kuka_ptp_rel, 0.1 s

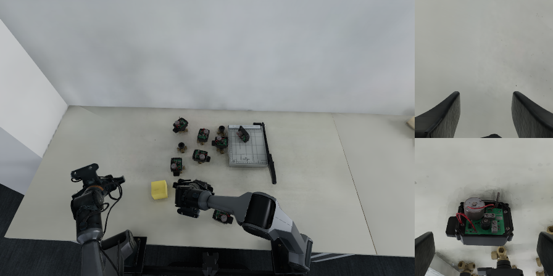R joints 70 121 -83 -32 58 -78, 236 57 38, 46 -12 -88, 25 97 0, 92. L joints 25 44 -29 -2 40 1, 197 386 171, 58 28 -77, 44 -90 0, 45. Camera -94 -2 937, 54 2 -84, 4 -100 0

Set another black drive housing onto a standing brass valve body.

R: PTP_REL {A1 -0.38, A2 0.39, A3 0.56, A4 -0.14, A5 -1.05, A6 0.48}
R: GRIP(92.0)
